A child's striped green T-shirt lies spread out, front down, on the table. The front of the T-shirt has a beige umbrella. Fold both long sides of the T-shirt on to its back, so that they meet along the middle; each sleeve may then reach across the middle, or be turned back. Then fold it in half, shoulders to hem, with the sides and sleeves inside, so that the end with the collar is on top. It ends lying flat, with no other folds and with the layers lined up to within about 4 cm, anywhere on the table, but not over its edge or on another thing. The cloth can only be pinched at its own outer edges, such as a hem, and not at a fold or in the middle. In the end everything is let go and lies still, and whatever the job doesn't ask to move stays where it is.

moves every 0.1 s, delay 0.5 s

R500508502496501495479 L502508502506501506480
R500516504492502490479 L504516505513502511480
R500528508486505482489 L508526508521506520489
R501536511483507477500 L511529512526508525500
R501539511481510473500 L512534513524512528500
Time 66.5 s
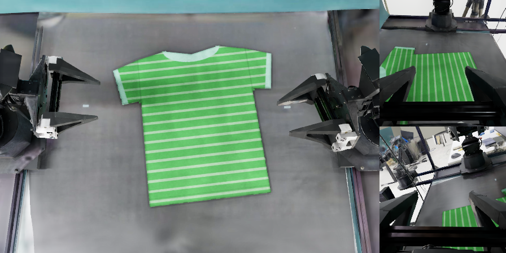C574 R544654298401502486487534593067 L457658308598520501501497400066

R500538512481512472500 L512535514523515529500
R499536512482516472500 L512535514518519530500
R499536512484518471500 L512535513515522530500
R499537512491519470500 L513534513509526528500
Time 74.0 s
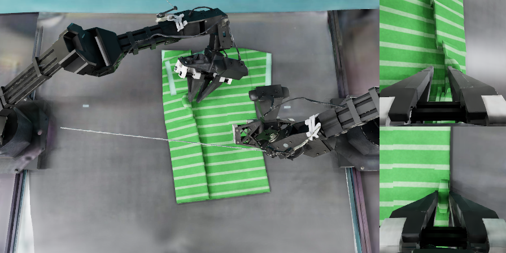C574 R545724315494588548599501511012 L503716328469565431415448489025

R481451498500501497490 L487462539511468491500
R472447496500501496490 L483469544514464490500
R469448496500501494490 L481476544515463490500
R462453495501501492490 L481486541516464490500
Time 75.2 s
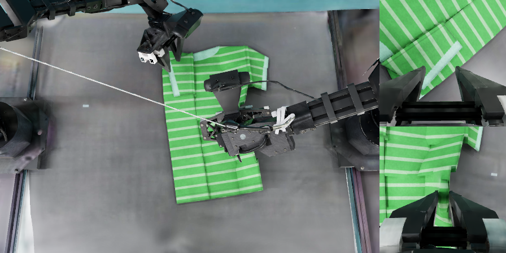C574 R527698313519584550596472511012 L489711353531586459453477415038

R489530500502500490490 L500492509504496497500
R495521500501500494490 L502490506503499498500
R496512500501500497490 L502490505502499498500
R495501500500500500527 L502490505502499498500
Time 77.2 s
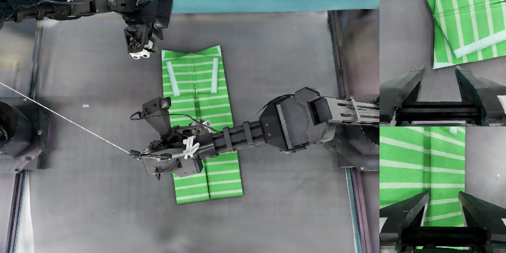C574 R510716311552567554575435508037 L481714368547588493488499401038

hold
hold
R506497505493497497500
R511494510485493494500
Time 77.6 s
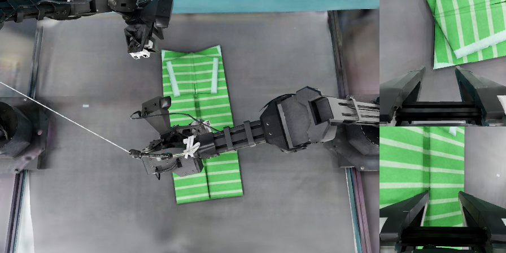C574 R509716311551567554576435509037 L481714368547588493488499401038

R519491519473488492500
R526490526465485492500
R528491530461483495500
R529492531460482499500
R527495530462481505500 L500501500
R526497530462481509500 L501500501
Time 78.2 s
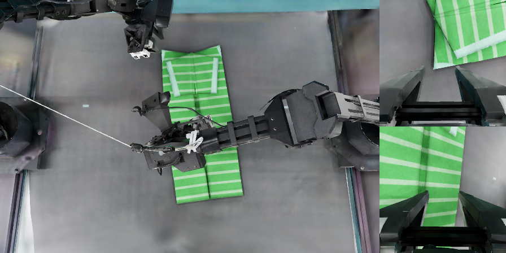C574 R511713312551571549572434522037 L481714368547588493488499401038

R523500531465480515500 L501501500
R521502533466480519500 L502502500
R516505536472479525500 L502503499
R513508536475479529500 L502503499
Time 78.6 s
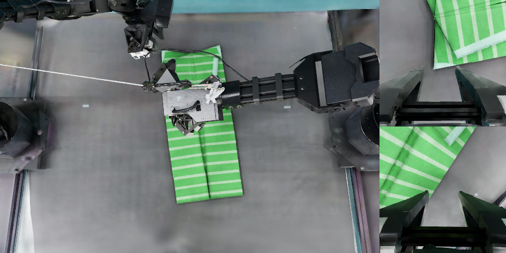C574 R518709322547584526559447561037 L481714368547588493488499401038

R507511539483479533500 L503503499
R503514541488479534500 L504503499
R495517544497478535500 L505504498
R489519547503478535500 L506504498
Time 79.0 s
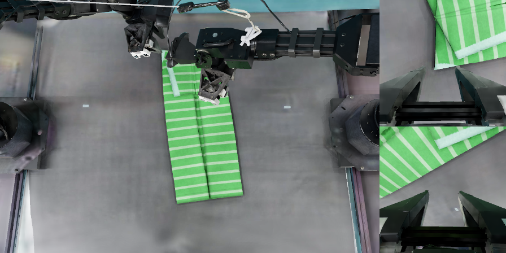C574 R527705336526596494539496592037 L482713369547588494488499401038

R481520546509480531500 L506506497
R477524543511483525500 L507505497
R479526531508489516500 L506504497
R481523523504494510500 L505503498500502500500
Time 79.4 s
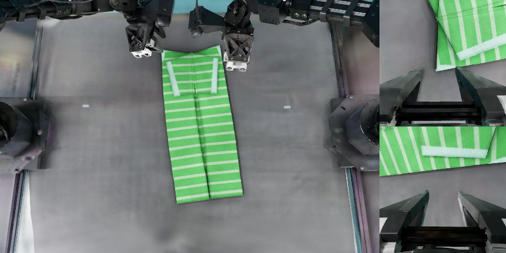C574 R529707353491597478503523597037 L482714369548588494489500401038

R487517513501498505500 L503503498
R493514505 L502503497
R496513501 L501502497
R497513499 L501501497
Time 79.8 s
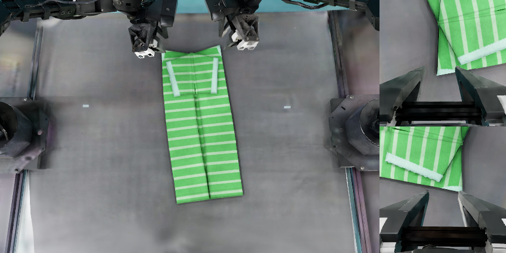C574 R523710369461591483470505595037 L484715369548588494489499401038

R498514499497501499500 L501501498
R498513500497501499500 L500502498
R499510500 L500501498
R500506500
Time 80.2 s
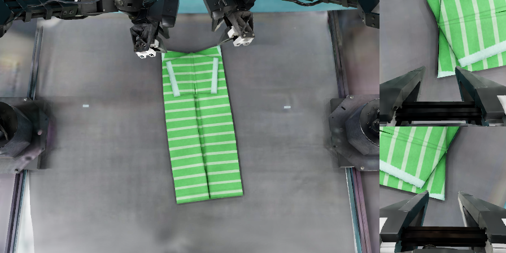C574 R519711374456588485465498594037 L485715370548588494488499401038

R499503500
R499501500
hold
hold
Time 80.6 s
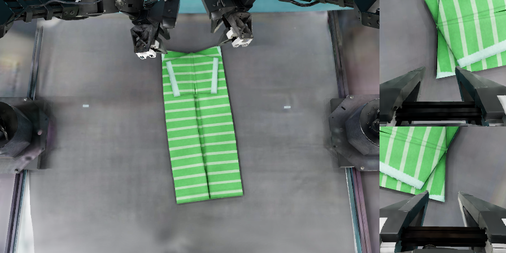C574 R519714374456588484466500594037 L485715369547588493487499401038

hold
R500508499 L500508502500502501500
R499516498500501501500 L500517503500504502500
R500521497 L499520503500503502500
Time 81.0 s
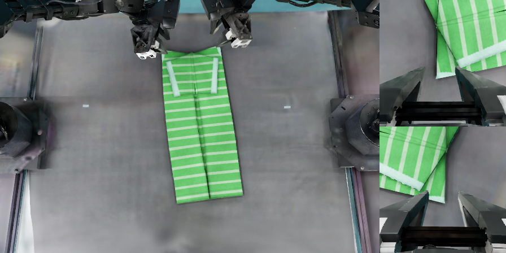C574 R518715374456588483466501594037 L485715369547588493487499401038

R502523494 L499519503500502501500
R503518494 L499513504
R503514494 L499509504
R503510494499500499462 L499505504500499500462
R503507494499500499462 L499502503500499500462
R503505494499500499477 L499501502500499500476
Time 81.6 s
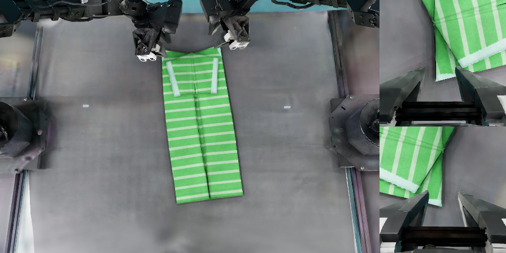C574 R517718374454588485467499594037 L485721369545589491483499402038

R503505493499500498489 L498501503500499500490
R503504494499499498490 L498500503500499500490
R503505494499499498490 L498501503500499500490
R502503494 L498501502
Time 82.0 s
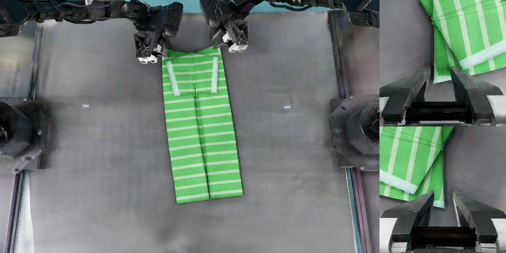C574 R517721374454588485468499595018 L485723369545589491482499402018

R501503495 L498501502
R500500498 L498500502
hold
hold
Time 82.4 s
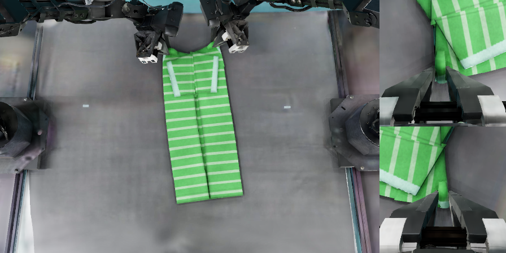C574 R518722374455588485468499595011 L486723369546589491482499402012

hold
hold
hold
hold
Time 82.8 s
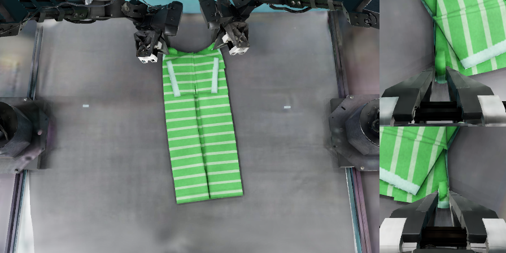C574 R518723373455588485467500595011 L485723370546589491482499402012

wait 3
R500487496501502500490 L500488495501499501490
R500475491502503499490 L500475490502498502490
R500454484505504499490 L502455481504496502490
R499439478507504499490 L505440474507496502490
R500433473508504500490 L507434466508497501490
R501434469508505500490 L505435462508497501490
R503438465509505500490 L505439458508497501490
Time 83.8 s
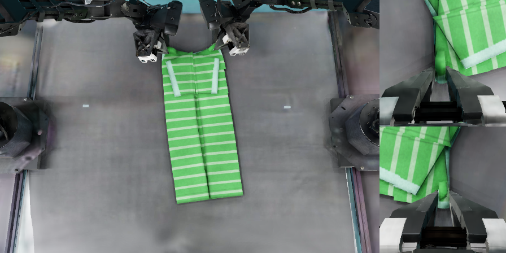C574 R519722372457589485469501595011 L485722370545589492484499401012

R503442462510505500490 L504442456509496501490
R504447455510504500490 L506448451509496501490
R504452451510504501490 L508449447510497500490
R504460447510504502490 L510454443511497499490
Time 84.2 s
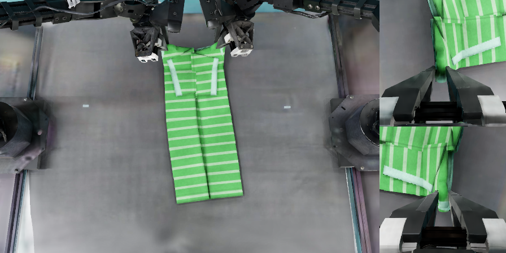C574 R519704364458591493476497597011 L486704362542591501492504400012

R505466444511504502490 L510460439511497498490
R505476441511503502490 L510470436511497498490
R505484438511503502490 L510477433511497498490
R504494439512503503490 L510488432512497498490
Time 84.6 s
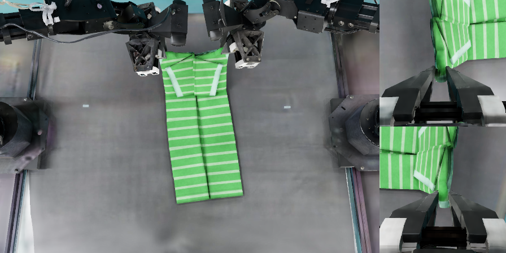C574 R521685348460591504484488598011 L486687346538592511500512401012

R504503439513502503490 L511497432512498498490
R503512440514501503490 L511510434513498498490
R503518442514501503490 L511516436513498498490
R502529445515501503490 L510524439514498498490
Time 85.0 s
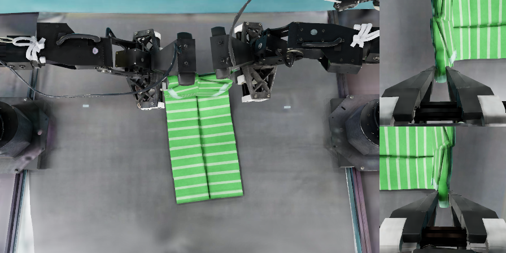C574 R523676330460590515490480597011 L488678328536591522505521402012

R501534447515501503490 L510529440514498497490
R501541452516500503490 L509535445514498497490
R500546455516500503490 L509539449514499497490
R500546464516499503490 L508540458513499497490
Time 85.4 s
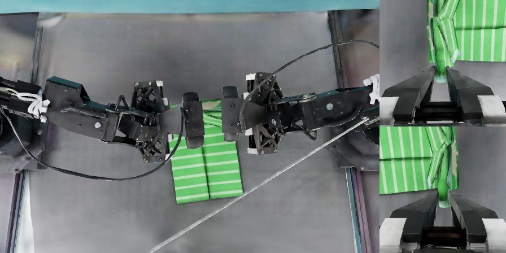C574 R526677304458586530498466594011 L491678302534587536512535407011

R498544470515499503490 L507538464512500496490
R496532478511499503490 L506528474510500496490
R495522485508499503490 L506518481507501496490
R494510492504499503490 L505506489504500497490
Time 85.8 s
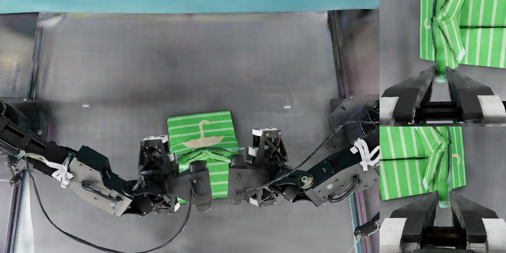C574 R528689285456578544503452588011 L493691282532580551515549414011

R494503496502499502490 L504499493502501497490
R493499498 L503496495501500497490
R494498497 L503496496
R494498498 L503495495
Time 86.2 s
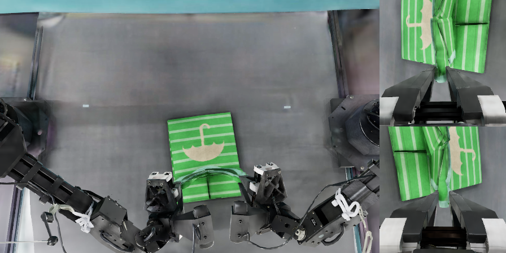C574 R530704276455570556504439580011 L495706272532573561516559421011

R494498498 L503495495
R495499499 L503495496
R497499500 L502496497
L501498499
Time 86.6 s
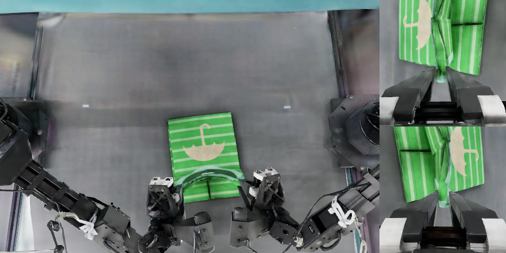C574 R530706275455569557504438578011 L495708271532571563516561422011

hold
hold
hold
hold
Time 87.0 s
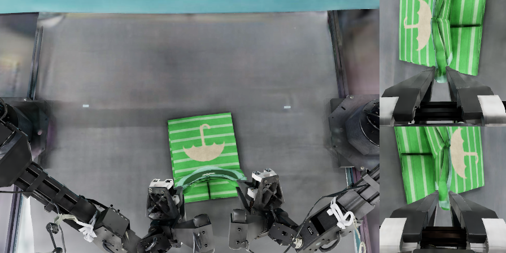C574 R529706274454568557504438578011 L496707270533570563517561423011

R500500498498501500526 L501499499498500500526
R501500496497500500526 L500501496497500500526
R502501491489500499519 L501500491489500499519
R503501486482500499500 L500500486482500498500
R509494484476500498500 L495494484476500498500
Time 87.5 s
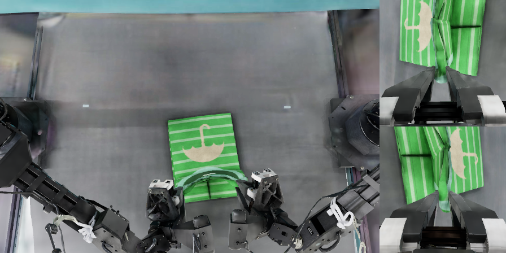C574 R529706274453568557504438578011 L496707270534570563518561423011

R515489485474500498500 L489490485474499498500
R527480490476500498500 L477479489475499498500
R536472495478500498500 L467471492478499498500
R536472499484500498500 L466471495484499499500
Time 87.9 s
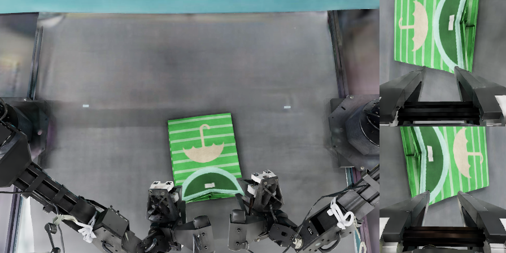C574 R529707272454572552504443582035 L496708267535574558517555419035

R532477500489500498500 L470477498489499500500
R521489500495499498500 L480489498494500501500
R512496499497498499500 L489497499497501501500
R507501499 L494501500
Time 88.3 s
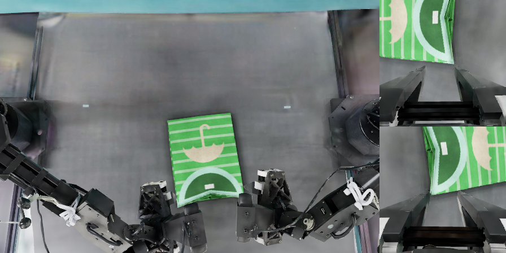C574 R534702267456585530504468595035 L492703261538586535519529406035

R506501500 L495502500
R505502500 L496502500
R504501499 L496502500
R503501499 L497500500
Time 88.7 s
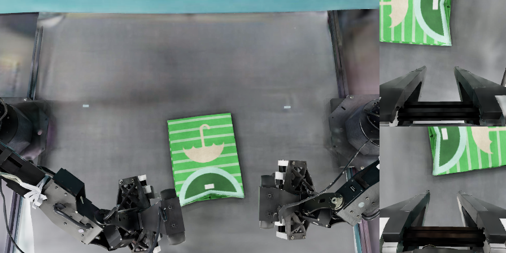C574 R542695267457588520505480598035 L484695260539589525520518404035

R503501499 L498501500
R502501499
hold
hold
